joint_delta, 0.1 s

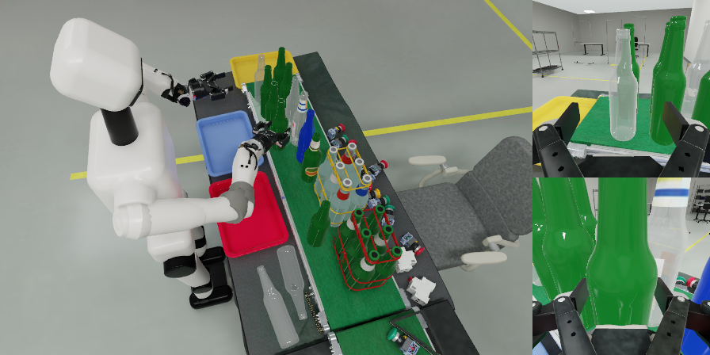R joints -57 12 90 -59 21 31 -5, 495 219 187, 73 66 -17, 67 -74 0, 77. L joints 52 68 7 -120 -16 32 35, 333 472 230, 98 20 0, 20 -98 0, 88. Camera 227 -661 1215, 13 53 -84, 97 -23 0

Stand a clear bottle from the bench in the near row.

R500498500499499499501503 L500500500500500500500501
